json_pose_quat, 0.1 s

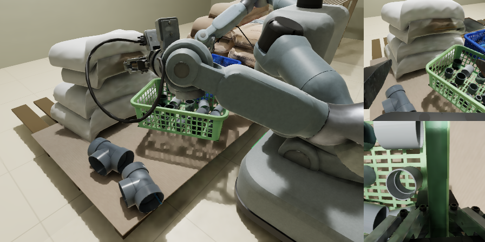R 467 -6 176, 2 24 -97, 43 -88 -21, 9. L 296 448 525, 88 -36 -29, -38 -93 0, 101. Camera -207 848 756, 54 -61 -58, -75 -66 0
{"right": {"position": [0.467, -0.006, 0.176], "rotation": [0.115, -0.968, -0.220, -0.035], "gripper": 0.009}, "left": {"position": [0.296, 0.448, 0.525], "rotation": [0.116, 0.789, -0.155, 0.583], "gripper": 0.101}}

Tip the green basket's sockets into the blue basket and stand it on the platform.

{"right": {"position": [0.468, -0.004, 0.179], "rotation": [0.118, -0.968, -0.220, -0.037], "gripper": 0.000}}
